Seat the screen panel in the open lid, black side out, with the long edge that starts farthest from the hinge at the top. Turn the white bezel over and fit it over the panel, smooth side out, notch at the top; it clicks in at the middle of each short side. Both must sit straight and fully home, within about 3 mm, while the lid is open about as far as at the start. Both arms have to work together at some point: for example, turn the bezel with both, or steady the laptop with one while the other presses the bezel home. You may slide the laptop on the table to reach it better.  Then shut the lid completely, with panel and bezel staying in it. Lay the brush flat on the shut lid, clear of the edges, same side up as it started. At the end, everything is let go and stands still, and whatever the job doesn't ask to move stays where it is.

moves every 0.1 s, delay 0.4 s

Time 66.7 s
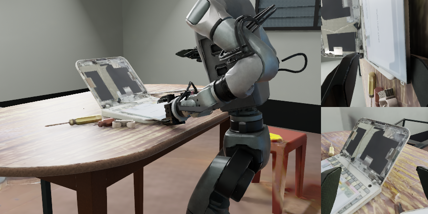C512 R516519566405505469469501595081e586517540 L499557490448532579519595474044e548517424

L501491498507497500493
L501492498505498498494
L500492498503498497495
L499492498500499495500
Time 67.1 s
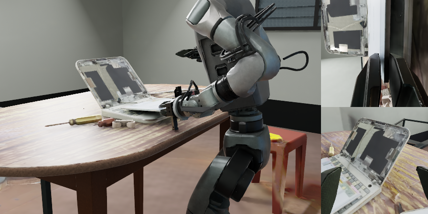C512 R516519566405505469469501595081e586517540 L499554490446525580518597482008e549516424

L499491499498499495496
L499491500497500494496
L498491500497500494496
L497492500497500494497
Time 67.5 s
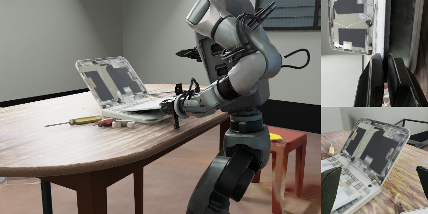C512 R516519566405505469469501595081e586517540 L499552490445523580520597486005e549515424

L498492499497500494497
L498492499497500495497
L498492499497500495497
L495492501498500496497
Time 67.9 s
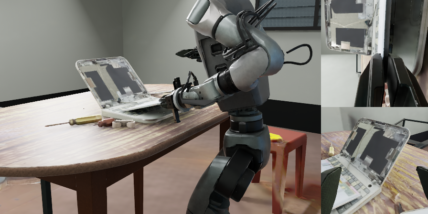C512 R516519566405505469469501595081e586517540 L499549490446529579526595483005e550513423

L492491503499501496497
L486487507501504498497
L481483509503506499497
L482482509504506499497
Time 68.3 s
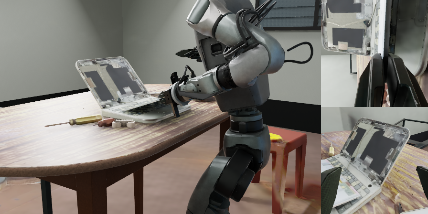C512 R516519566405505469469501595081e586517540 L498547490448535578532593480005e549513422

L486481508505504499497
L492483506505502500497
L496486504505501501497
L497489503504500502497
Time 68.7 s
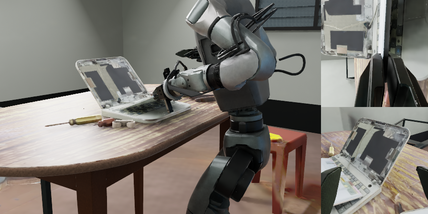C512 R516519566405505469469501595081e586517540 L494545492454539580534591475005e545515421

L497489503504500503497
L497489503504500503497
L498489503504500503497
L498490502504500502497
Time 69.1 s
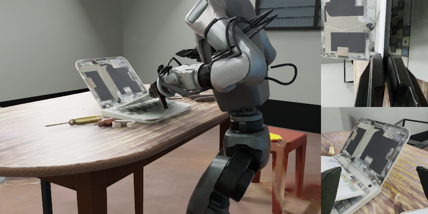C512 R516519566405505469469501595081e586517540 L492543493457540581536590475005e541517420

L499493502503500501497
L499497501
hold
hold
hold
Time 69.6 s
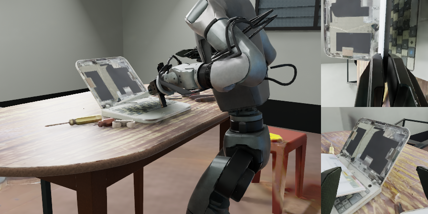C512 R516519566405505469469501595081e586517540 L491541494456536582534591478005e541517420

hold
L496496503500502500497
L491491505501504499497
L485485509501507497497
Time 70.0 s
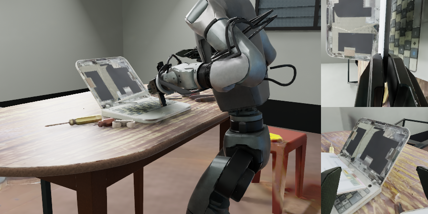C512 R516519566405505469469501595081e586517540 L491541494456535583534592479005e539518420

L482481510502507496497
L482480509501507494497
L482480507500506492497
L484481506498506490497
L484481506497506489497e465508511
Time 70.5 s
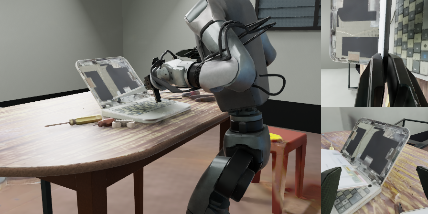C512 R516519566405505469469501595081e586517540 L487536498464534587533592477005e532520420

L485482505495505487497e464507514
L485482504493504485497
L485487501490502484497
L487488501489501483497
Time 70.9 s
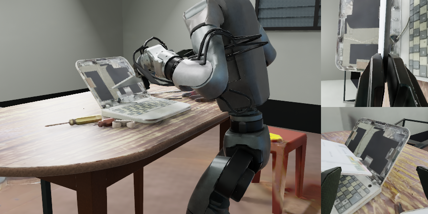C512 R516519566405505469469501595081e586517540 L482528501476538589539588473005e518523422

L487491500488499483497
L487493500488498483497
L487497500487497483497
L487497501487496484497
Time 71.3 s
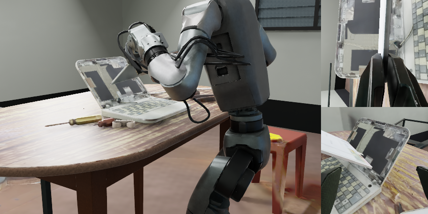C512 R516519566405505469469501595081e586517540 L479522503487547587548580464005e506523427

L486497501486495485497
L486498501485495486497
L485499502485494486497e475467513
L485499502485493487497e477465513
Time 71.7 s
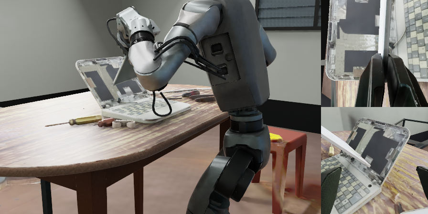C512 R516519566405505469469501595081e586517540 L476517505499561579560564452005e491517434

L484500503484492487497
L483499506484493487497
L480500506483492488497
L479500507483491490497
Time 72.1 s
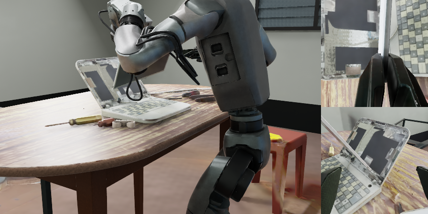C512 R516519566405505469469501595081e586517540 L474516506505572569568548445005e482509439

L479499507484490493497e491469524
L478498507486490495497e494469521
L483499504490492495497
L488499503493494496497
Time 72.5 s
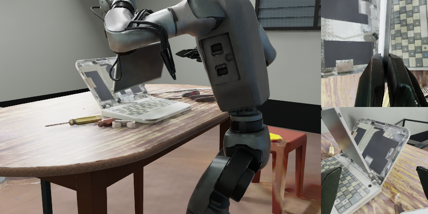C512 R516519566405505469469501595081e586517540 L470516510514584552576524439005e476498448

L492495502498496499497
L493491502500497501497
L494489502502497501497
L494489502502498501497
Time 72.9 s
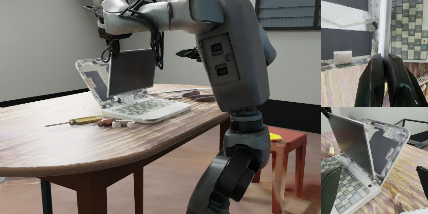C512 R516519566405505469469501595081e586517540 L465518512514591540581513442005e474491454

L494488502503498501497
L494488502503498502497
L495490502502498502497
L496493501
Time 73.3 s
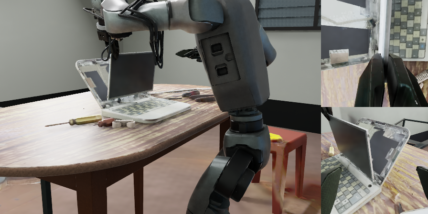C512 R516519566405505469469501595081e586517540 L465519512516592537581509443005e474490456

L497496500
hold
hold
hold
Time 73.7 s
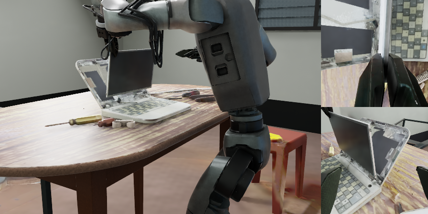C512 R516519566405505469469501595081e586517540 L464517512514591539582511444005e474490456

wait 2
L498501502
L497502502500500499497
L495503503
L494504503499500499497
L494504503e500490502
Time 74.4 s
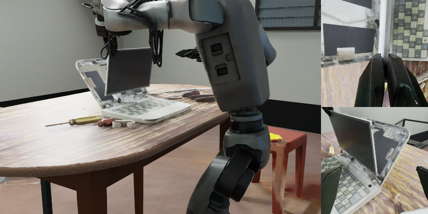C512 R516519566405505469469501595081e586517540 L464516512513591539582512445005e474489456

L494505502498500499497e500488502
L497507501498500497497
L498509502498500496497
L497506503498500497497
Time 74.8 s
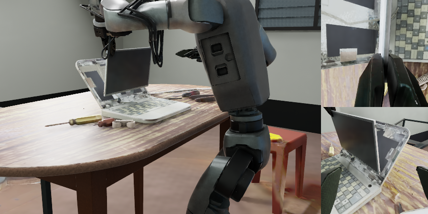C512 R516519566405505469469501595081e586517540 L462516514513591539583512445005e474489457

L497504503
L497503501e501491502
L497504501499500498497e501490501
L499505500499500497497
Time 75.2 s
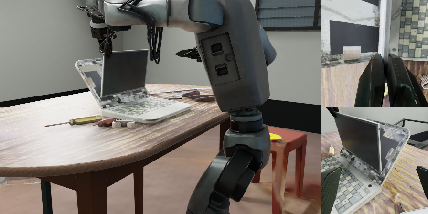C512 R516519566405505469469501595081e586517540 L459518514514591538583510446005e474486458

L499507500499500496497
L500504501
L500503501
L500503501499500498497
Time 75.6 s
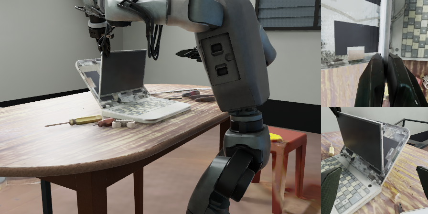C512 R516519566405505469469501595081e586517540 L458518515514592537584509446005e474484460

L500503501e501493503
L499503500e501492503
L499504499499499498497
L499505499498499497497
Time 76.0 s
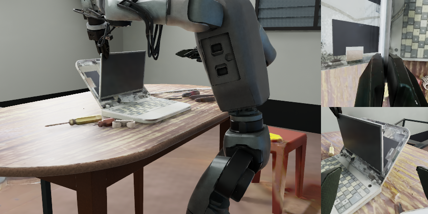C512 R516519566405505469469501595081e586517540 L457519515516592537584507446005e474484460

L499504499498499497497
L499504499
L498504499
L499504499499500498497
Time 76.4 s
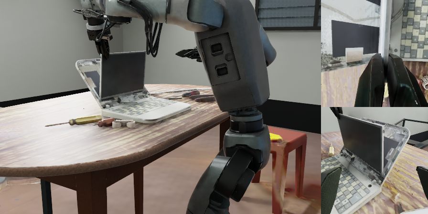C512 R516519566405505469469501595081e586517540 L457519516518592536584505445005e474482461

L499504499
L499503499e501495502
L500503499e501494501
L500503499
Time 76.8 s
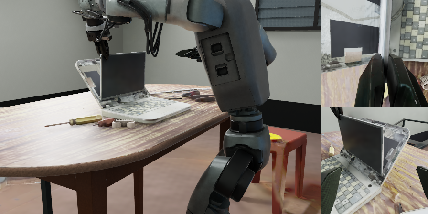C512 R516519566405505469469501595081e586517540 L457520516520592535584503445005e475482462

L499503499
L499502499
L499502499
hold
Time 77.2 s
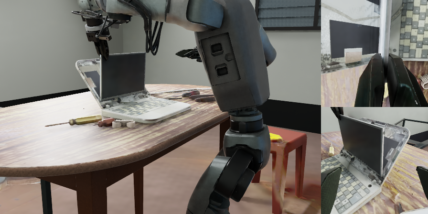C512 R516519566405505469469501595081e586517540 L457520516520592534583502445005e475481463

hold
hold
hold
L498501501499499501527
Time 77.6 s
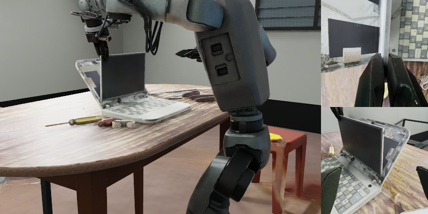C512 R516519566405505469469501595081e586517540 L457520516521592534584501445005e475481463

L496501502498499503527
L497501502497500502519
L497500503497500503500
L495500502497500504500
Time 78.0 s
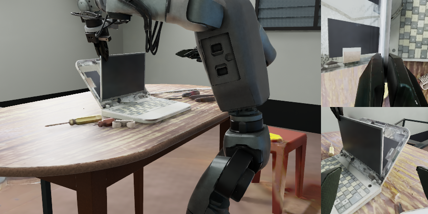C512 R516519566405505469469501595081e586517540 L457520516520592534584502446008e475481463

L494500503496500504500
L491502504495500506500
L489502505494500508500
L487503504494500509500
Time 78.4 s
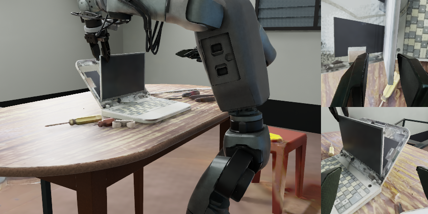C512 R516519566405505469469501595081e586517540 L455521517517593533584503446030e475481465

L487503504494499509500
L487503503494499508500
L488502503494499508500e506496516
L489502502494499507500e506496515
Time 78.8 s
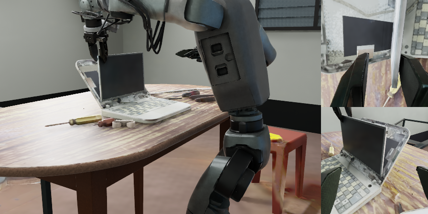C512 R516519566405505469469501595081e586517540 L452522519510595529584507446030e476480469

L490503502494498506500
L492505502495498505500
L492504502495498506500
L492503501495499506500
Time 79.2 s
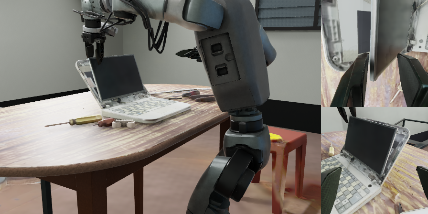C512 R516519566405505469469501595081e586517540 L447523521497597523583515446030e478480475

L492503500495499506500
L492502499495498505500
L493503498495498504500
L494503498496498503500
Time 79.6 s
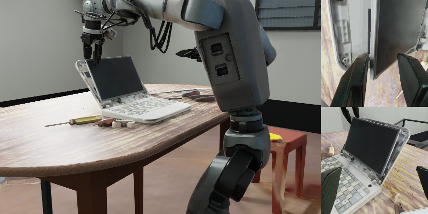C512 R516519566405505469469501595081e586517540 L445524523492598520583517447030e480481479

L495503497496499503500
L496503496496499502500
L497503496496499502500
L498501495496499501500
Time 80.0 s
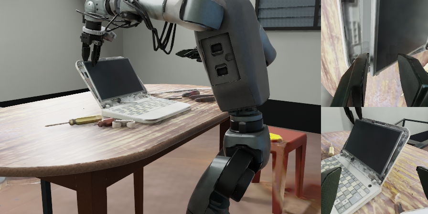C512 R516519566405505469469501595081e586517540 L443525525486597517582521448030e482482483

L499498495496499501500
L500496495496499501500
L501495495497499501500
L502492495497499501500
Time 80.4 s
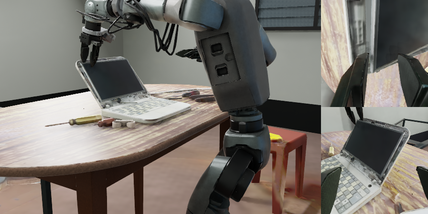C512 R516519566405505469469501595081e586517540 L441525525483597516582523448030e483483485

L502491495
L502491496
L502492495
L502494496
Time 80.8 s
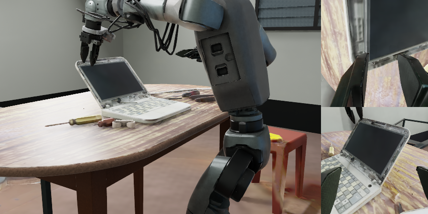C512 R516519566405505469469501595081e586517540 L441524525482597515582523448030e483482485

L501497496
L501499497
L500499497
L500499497
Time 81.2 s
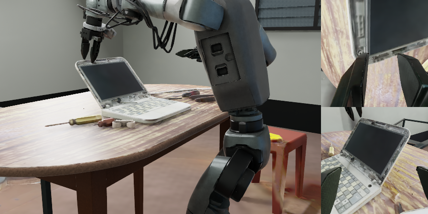C512 R516519566405505469469501595081e586517540 L442521524482597514582523448030e483480484

L500499497
L500499498
hold
hold
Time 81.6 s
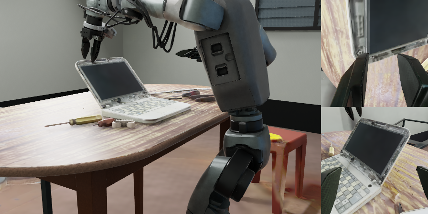C512 R516519566405505469469501595081e586517540 L442521524482597514582523448030e483480484

hold
hold
hold
R502502504500503498460 L500494500501501500507
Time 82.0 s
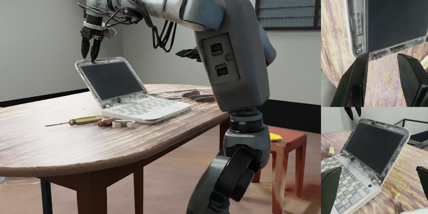C512 R516519566405505469469501595081e586517540 L442521524482598513582522448030e483480484

R504504507500506497460 L501488501502502501507
R507506511499509495470 L499488506507505504500
R508506513499510495490 L497493512510508506500
R511509516498512493500 L497495519516512509500
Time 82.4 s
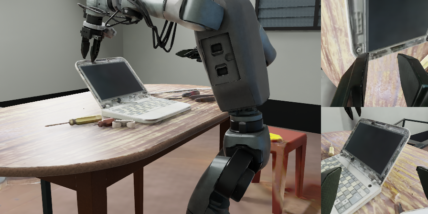C512 R516520566405505470470501595075e586517540 L442521524482597512582522448031e483479483

R512510519499514492500 L499495525519515511500
R514511521498516491500 L503496524521516512500
R515511521498517491500 L508495525521517513500
R515511522498518492500 L514493523522518514500
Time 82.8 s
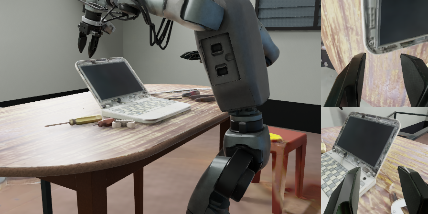C512 R519522570403510479480504598039e589515538 L440516525475595521578533446036e480477479

R516511522499518492500 L519492522523518516500
R517512523498518491500 L525490519523518517500
R518513523498518491500 L529488517523519518500
R518513523498518491500 L535486513524519519500
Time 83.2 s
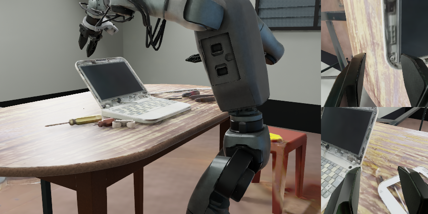C512 R524526577402521500501508600039e592513536 L439516531465580549558559444036e476479468

R519512522498518491500 L539485510524520519500
R521513522498518491500 L546483506524521519500
R521513522498518491500 L549483502524521519500e503521474
R522512522498518492500 L553484497523521518500e505521474
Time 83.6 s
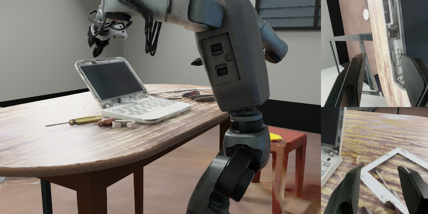C512 R530531585407531519523509597039e594512534 L445515535463558573534581453036e474483457

R523512521497519492500 L555478495524522517500
R523511520497519492500 L556471492525523517500
R524512519497519492500 L558475488524524515500
R525511519497518492500 L557478483522525512500
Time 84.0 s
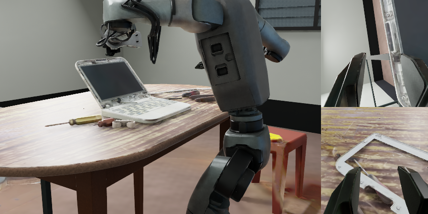C512 R536535591415540534541509591039e595512533 L457513535470533589510594468036e475488449

R525510518497518492500 L556477481522527510500
R525509517497518493500 L552476478522528507500
R525509517497518493500 L549476477521528504500e506507489
R523507515498516494500 L540476475520527501500e504506492
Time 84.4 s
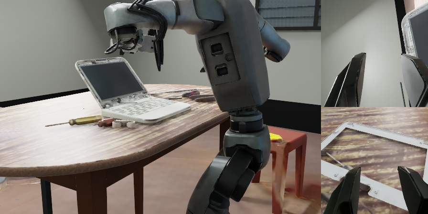C512 R543539598429549550560507580039e595511533 L474506532491503600487599496036e477492442

R523507512497514494500 L535471475520527501500
R520505510498512495500 L527472477518524500500
R517504508498510496500 L522476479515521498500
R514502507499509497500 L515481485511515497500
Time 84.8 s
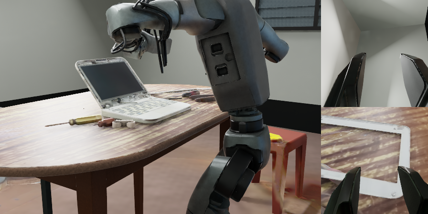C512 R550542603444556561575504566039e594512534 L491499525523479595482595526036e479493438

R513502506499507497500 L511485488508512497500
R509500504499505498500 L505490493505506497500
R506500502499503499500 L503493496503503497500
R503499502 L501495498502501498500
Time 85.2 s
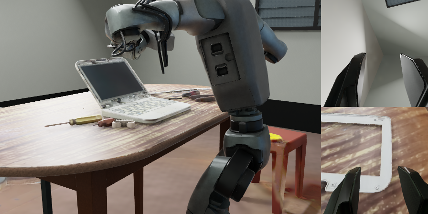C512 R556544606455560566583501556039e593512535 L499491518546462580491588547036e479493438

R502499502 L502496498
R503499502 L502496498
R503499501 L501496498
R502499501 L501497498
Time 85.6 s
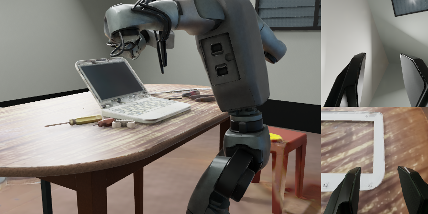C512 R558544607459562567586501552039e593513536 L501489516551458575496586551036e478493439

R502500501 L501498499
hold
hold
hold
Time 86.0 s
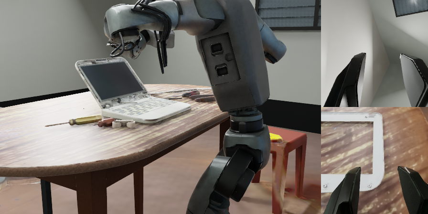C512 R558544607459562567586501551039e593513536 L501488516552457574496585552036e478493439

hold
R497506505
R494512511
R492518515
R492521516499500498500
R495519513
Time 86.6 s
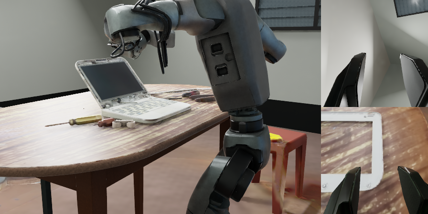C512 R559544607460562567586501551039e592513536 L501488515552456574497585553036e478493438

R496516510
R497513507
R496511506
R496510505
